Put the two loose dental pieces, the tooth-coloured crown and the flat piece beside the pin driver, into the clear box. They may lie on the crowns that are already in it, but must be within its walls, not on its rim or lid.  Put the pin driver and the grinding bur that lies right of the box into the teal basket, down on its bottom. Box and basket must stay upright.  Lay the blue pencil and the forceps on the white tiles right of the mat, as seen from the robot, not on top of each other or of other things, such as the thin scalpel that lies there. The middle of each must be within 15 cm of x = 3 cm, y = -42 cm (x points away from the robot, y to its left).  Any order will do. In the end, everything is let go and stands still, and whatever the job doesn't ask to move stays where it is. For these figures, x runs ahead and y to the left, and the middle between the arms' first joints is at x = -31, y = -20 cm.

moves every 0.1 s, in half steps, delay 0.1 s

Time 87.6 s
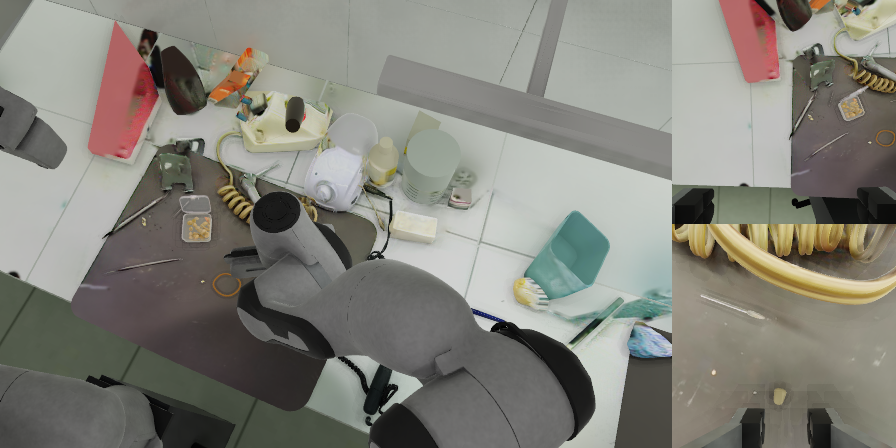C569 R476771326499600499599501511024e532646254 L382695348501600504594500465078e390616229

R489526511503510501500
R489528511503506501500
R492528512
R490524513
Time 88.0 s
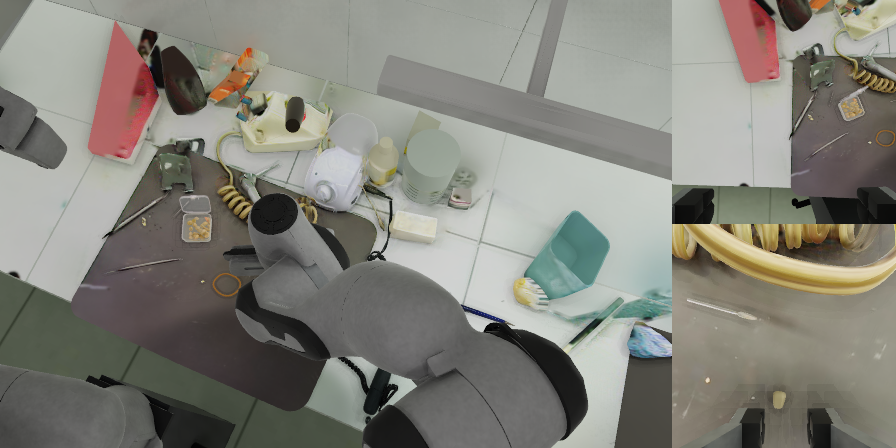C569 R475772326500600499600500505024e531647254 L382695348501600504594500465078e390616229

R490522513
R490518513
R490518513
R490516513
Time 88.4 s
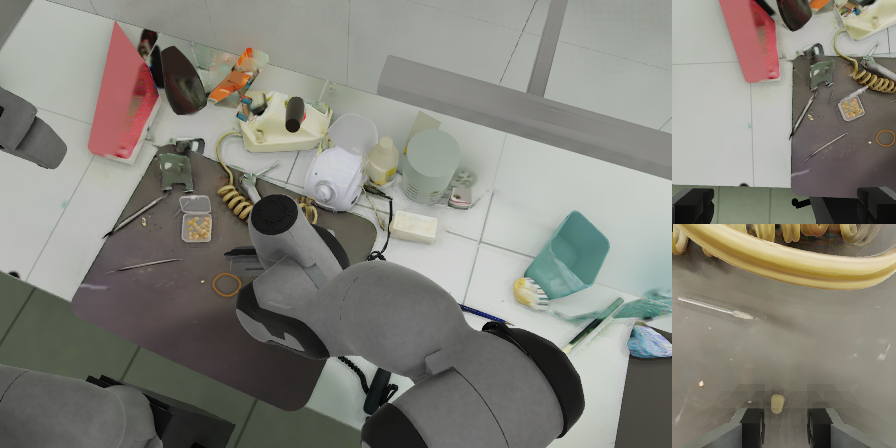C569 R476773326501600499600499504024e531648254 L382695348501600504594500465078e390616229

R488516513
R487516512
R487516512
R491516510
R494512507
R498506505
